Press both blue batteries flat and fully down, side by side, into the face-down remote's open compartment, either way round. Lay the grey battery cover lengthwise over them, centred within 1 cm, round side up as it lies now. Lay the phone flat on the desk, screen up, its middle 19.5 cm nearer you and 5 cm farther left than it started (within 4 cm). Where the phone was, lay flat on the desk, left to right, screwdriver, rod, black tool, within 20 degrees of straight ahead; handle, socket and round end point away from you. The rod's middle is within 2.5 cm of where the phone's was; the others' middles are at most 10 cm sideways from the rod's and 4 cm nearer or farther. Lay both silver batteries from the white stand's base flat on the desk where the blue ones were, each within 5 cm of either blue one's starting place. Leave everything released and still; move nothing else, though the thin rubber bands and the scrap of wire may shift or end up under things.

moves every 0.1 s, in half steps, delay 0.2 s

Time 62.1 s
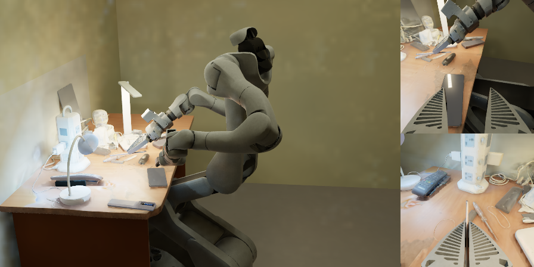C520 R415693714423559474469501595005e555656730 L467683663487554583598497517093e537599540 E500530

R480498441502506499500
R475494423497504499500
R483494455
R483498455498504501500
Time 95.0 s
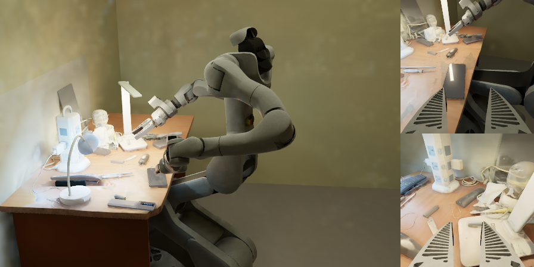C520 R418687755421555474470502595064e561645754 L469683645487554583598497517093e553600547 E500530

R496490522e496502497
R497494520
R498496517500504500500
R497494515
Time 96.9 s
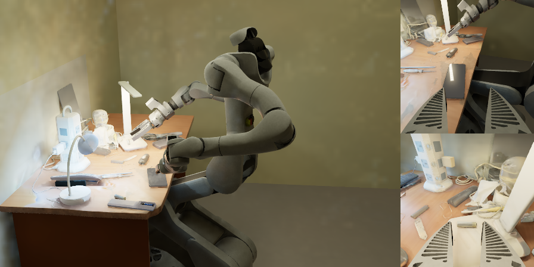C520 R413692761420555476472501596067e556645754 L469683645487554583598497517093e553600547 E500530

R488506495
R488506495
R489506492
R489504492
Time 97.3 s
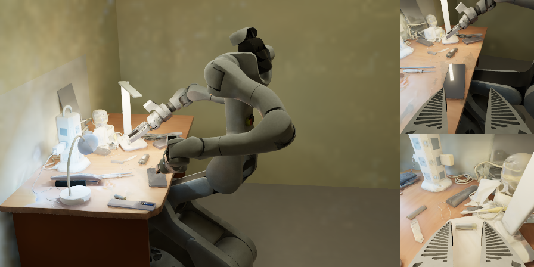C520 R410694761420555476472501596067e554646753 L469683645487554583598497517093e553600547 E500530

R490506494
R491506496
R491504496
R493500495500498500495
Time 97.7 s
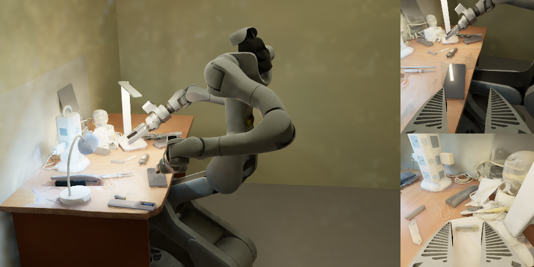C520 R409695760420555476472502596067e553646752 L469683645487554583598497517093e553600547 E500530

R495498496500498500495
R498500496500498500490
R500502496500498500490
R499500494501498502490
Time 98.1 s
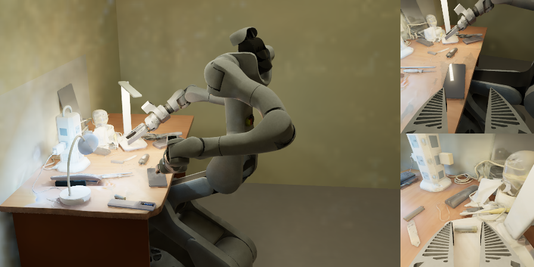C520 R408696760420555475472502596061e552646752 L469683645487554583598497517093e553600547 E500530

R499500498501498502490
R501502497500498500490
R502502499500500500490
R503502501500500500495
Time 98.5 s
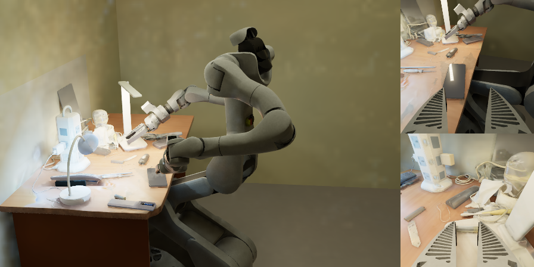C520 R407695759420554475471501596048e552646752 L469683645487554583598497517093e553600547 E500530

R503502501500500500495
R503502501500500500495
R502502499500500500505
hold
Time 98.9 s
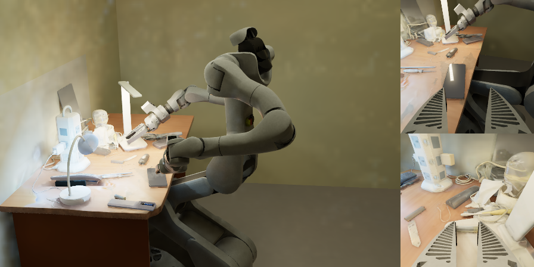C520 R408695759420554475470501596048e552646752 L469683645487554583598497517093e553600547 E500530

hold
R501474497
R499446498
R498446471498494501500
R498460445499488503500
R498474445499488503500
R499484439501488502500
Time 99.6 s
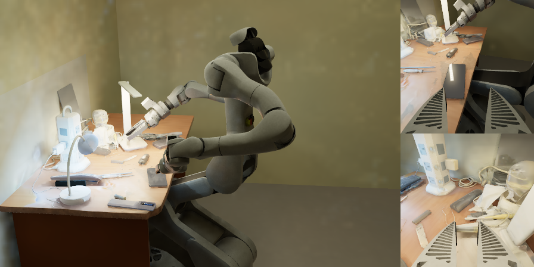C520 R408689756421555472468502595048e552645753 L469683645487554583598497517093e553600547 E500530

R501488429500486500500
R503490424500484500500
R498488454501490502500
R498490454499490503500
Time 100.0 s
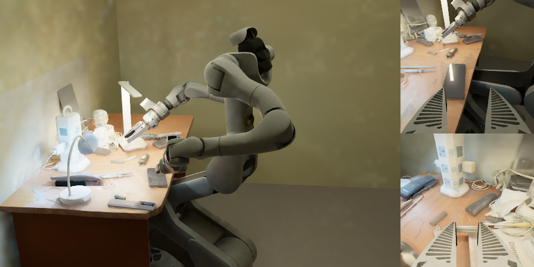C520 R410688743424555465460502591048e552646753 L469683645487554583598497517093e553600547 E500530

R500492436499488503500
R500488423499486503500
R497486452501490502500
R497488452501490502500
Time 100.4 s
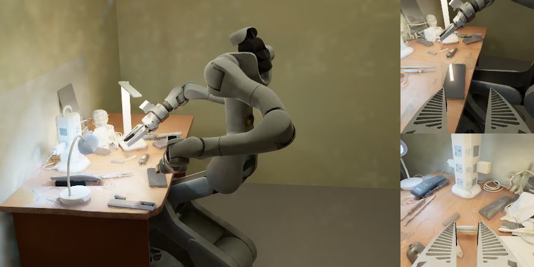C520 R411688732427555459453502588048e551646752 L469683645487554583598497517093e553600547 E500530

R499490437501488502500
R502490422499484503500
R497488452499490503500
R495488453499490503500
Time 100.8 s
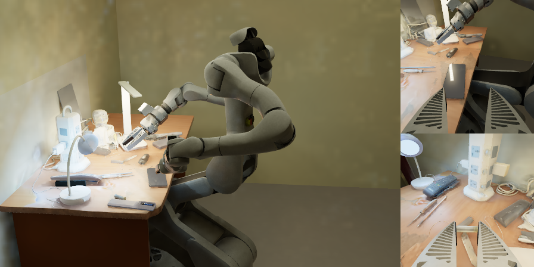C520 R412689720430555454446502584048e550647751 L469683645487554583598497517093e553600547 E500530

R498490436501488502500
R500490423499484503500
R497488452499490503500
R496488454499492503500
